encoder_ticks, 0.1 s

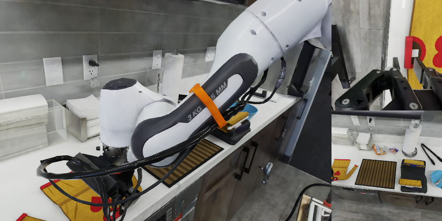R joints 26 24 8 -115 -7 138 131, 507 328 50, -1 -1 -100, 100 -6 -1, 28. Camera 181 638 538, 52 -75 -41, -79 -60 11
2340,2318,2134,744,1969,3616,3537,28

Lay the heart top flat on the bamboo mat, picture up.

2343,2357,2130,757,1962,3649,3542,28
